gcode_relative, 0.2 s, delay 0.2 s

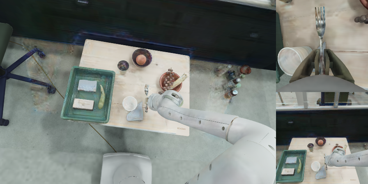R 470 -75 113, 25 25 -94, -8 -96 -28, 9. Camera 238 90 1054, 29 -10 -95, 6 -99 13

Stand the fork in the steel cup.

G91 G1 X36.8 Y32.2 Z33.8 A7.4 B10.5 C-7.6 S0.0
